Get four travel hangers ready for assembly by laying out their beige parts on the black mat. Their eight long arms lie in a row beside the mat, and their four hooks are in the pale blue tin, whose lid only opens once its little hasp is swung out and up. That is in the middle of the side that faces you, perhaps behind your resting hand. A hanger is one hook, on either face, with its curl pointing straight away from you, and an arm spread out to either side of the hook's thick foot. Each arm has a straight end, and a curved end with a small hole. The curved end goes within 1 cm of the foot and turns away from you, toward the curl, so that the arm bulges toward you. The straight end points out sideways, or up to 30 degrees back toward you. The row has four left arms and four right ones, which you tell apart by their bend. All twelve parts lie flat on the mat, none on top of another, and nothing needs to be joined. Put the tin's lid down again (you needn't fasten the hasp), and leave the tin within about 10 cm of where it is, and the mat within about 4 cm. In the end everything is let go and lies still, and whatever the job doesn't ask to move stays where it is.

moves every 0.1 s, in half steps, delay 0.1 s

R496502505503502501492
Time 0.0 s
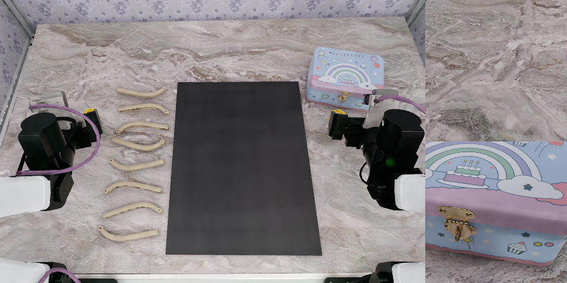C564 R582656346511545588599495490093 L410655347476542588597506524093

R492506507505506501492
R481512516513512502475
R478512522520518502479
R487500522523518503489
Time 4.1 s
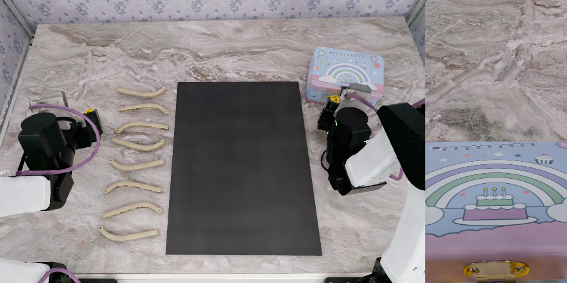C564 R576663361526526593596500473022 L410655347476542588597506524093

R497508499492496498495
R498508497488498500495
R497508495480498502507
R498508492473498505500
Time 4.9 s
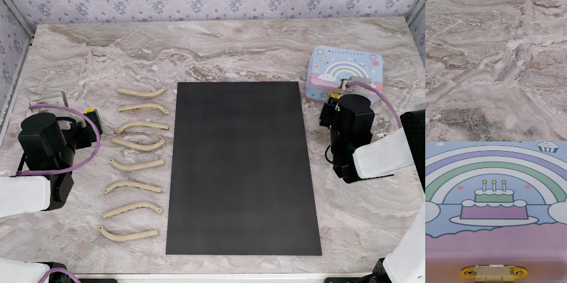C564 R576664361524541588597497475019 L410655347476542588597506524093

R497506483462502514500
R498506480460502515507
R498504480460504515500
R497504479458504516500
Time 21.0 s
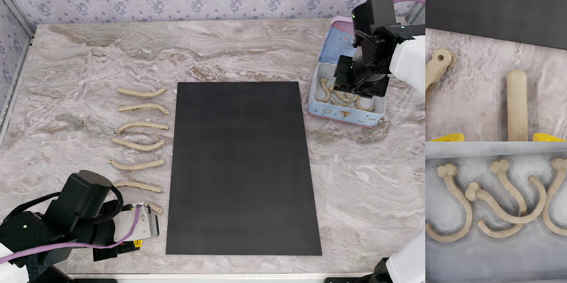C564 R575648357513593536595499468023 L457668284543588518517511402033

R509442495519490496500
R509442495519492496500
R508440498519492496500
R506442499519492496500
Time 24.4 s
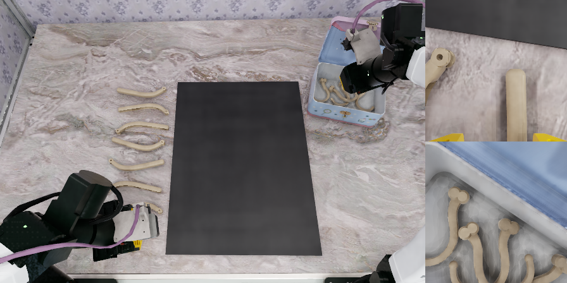C564 R581653368497588548594487530023 L457668284543588517517511402033

R495500519503494505500
R495502519503496505500
R497516514499498505500
R497526507495498503500
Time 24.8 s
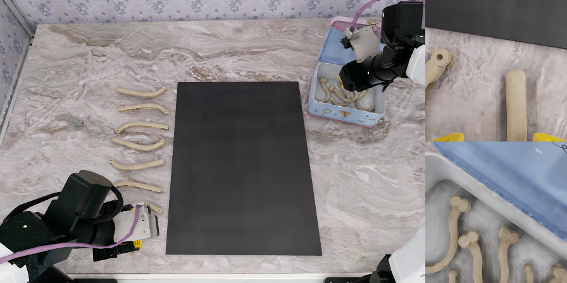C564 R580653369495587549594488532023 L457668284543588517517511402033

R497540499490500503500
R498542497489500502500
R498538497489500502500
R499530498492500502500
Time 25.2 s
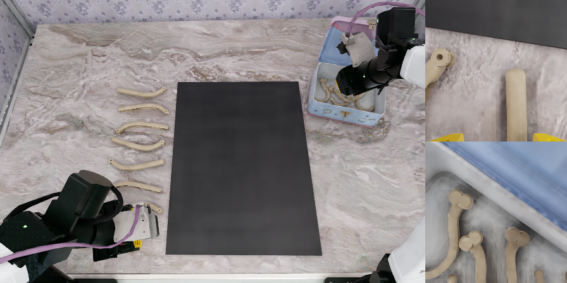C564 R580659369493589545594490533023 L457668284543588517517511402033

R499522498494500501500
R501518497
R501516497496500500500
R501518497494500501500
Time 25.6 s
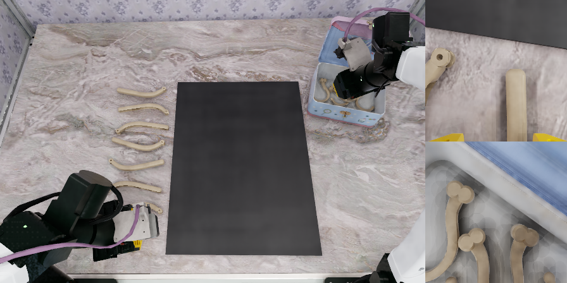C564 R580663369493590542594492534023 L457668284543588517517511402033

R500522496494500501500
R500522496494500501500
R499514494
R500510496
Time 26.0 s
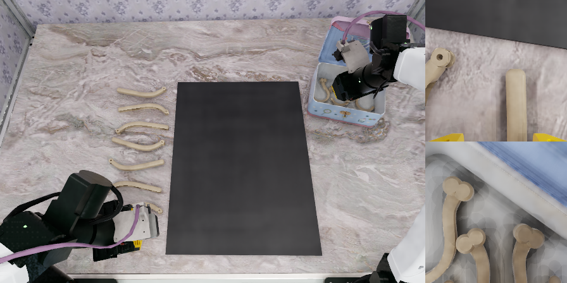C564 R580665369493591540594493534023 L457668284543588517517511402033

R500506496
R500506496
R500506496
R500506496
R500504496
R500506496
R500504496
R500504496
R501502497
hold
R501502497
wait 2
R500508496497500499500
R499514494496500500500
R499520494493500500500
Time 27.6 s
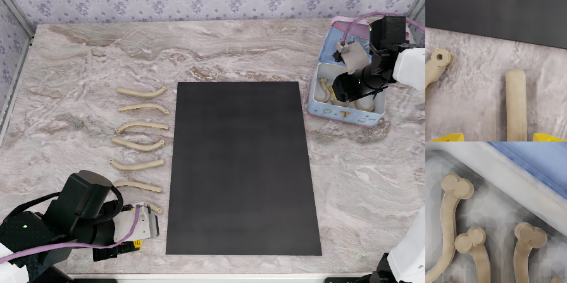C564 R580667369492592540594493534023 L456668284543588517517511402033

R498522492493500500500
R499522494493500500500
R499518494
R500510496
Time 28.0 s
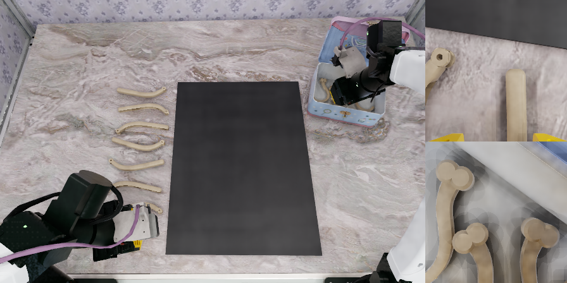C564 R580670368492593537594495534023 L456668284543588517517511402033

R500508496497500499500
R500510496496500500500
R500510496
R500508496
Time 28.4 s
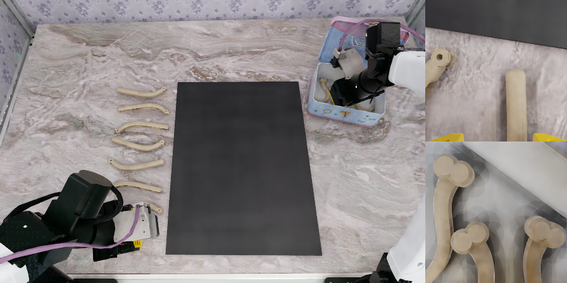C564 R580671368492593536594495534023 L456668284543588517517511402033

R500506496
R500506496
R500506496
R500506496
R500506496
R500506496
R500506496
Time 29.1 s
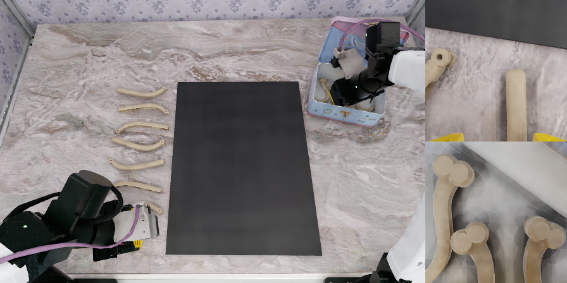C564 R580671368492593535594495534023 L456668284543588517517511402033

R500506496
R500506496
R500506496
R500506496
R500506496497500499478
R500506496497500499478
R499488498502502499492
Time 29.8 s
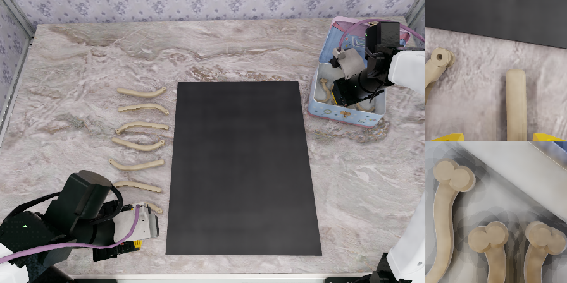C564 R580672368492593536594495535008 L456668284543588517517511402033

R501472502506502499493
R500438504515502498493
R501402506524502497493
R500364488533500497493
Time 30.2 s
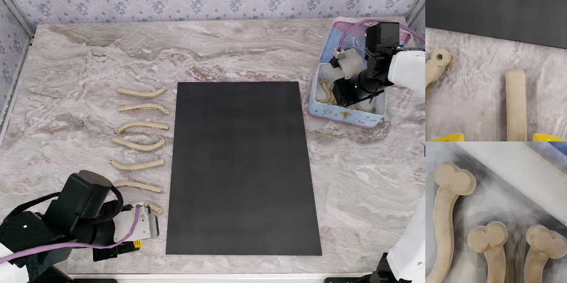C564 R580671368492593535594495535008 L456668284543588517517511402033

R499332475542500496493
R500358481537502496493
R489376469532496499493
R476398452524490502493
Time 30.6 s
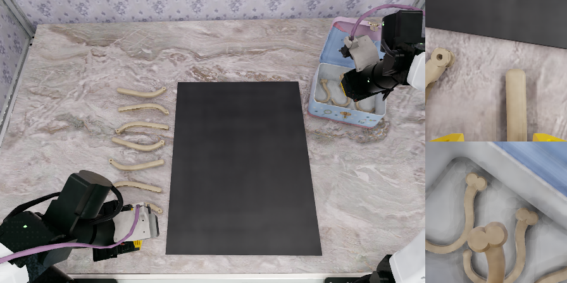C564 R580654364493588547594490534008 L456668284543588517517511402033

R454424435515480505493
R438430435511472507493
R433446442508470509493
R422468437502466511493
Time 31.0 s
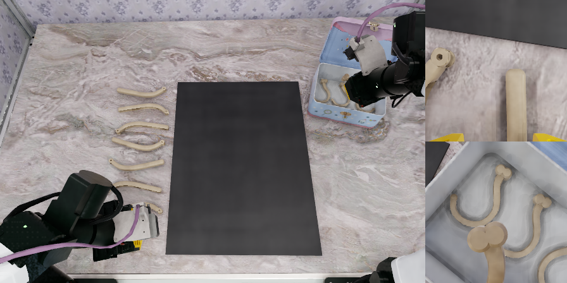C564 R575646355487586549591491540008 L456668284543588517517511402033

R419476432497464511493
R421476431499464510493
R419472432499464510493
R420474429497464511494
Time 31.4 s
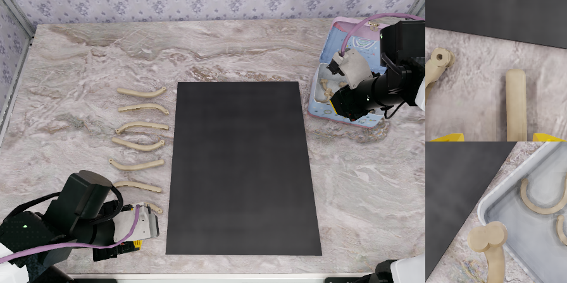C564 R565647346476588540584499554008 L456668284543588517517511402033

R421476431497464511493
R422480425496464512494
R421484424496464512493
R424484424496464512494
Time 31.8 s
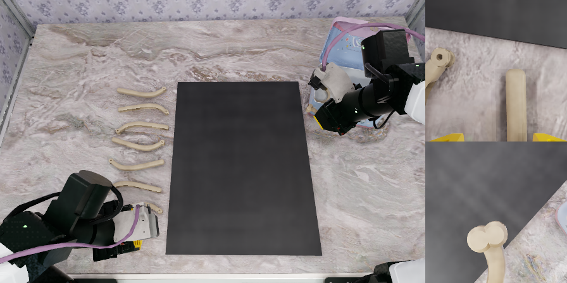C564 R554648337466589529574507567008 L456668284543588517517511402033

R425490426496464512494
R427494425495464510494
R428498427495466510493
R428500427493466511493
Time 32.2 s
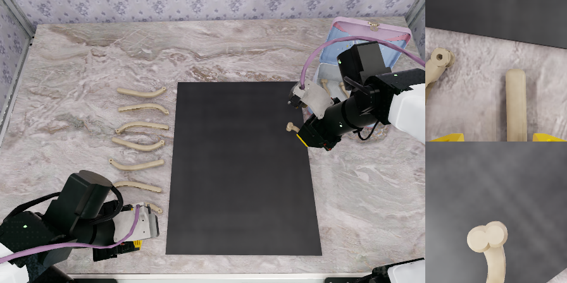C564 R543650328459590516562514577008 L456668284543588517517511402033

R430504426493466511494
R432508426490466511494
R431512425489466509494
R431518425486466508494
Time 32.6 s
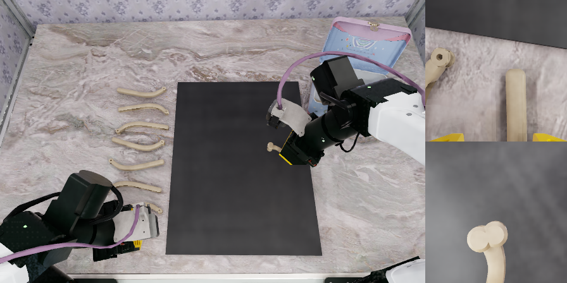C564 R533653318454589504547521586008 L456668284543588517517511402033

R433524424485468509494
R435526423482468509494
R438522428484470508494
R442516435486472508494
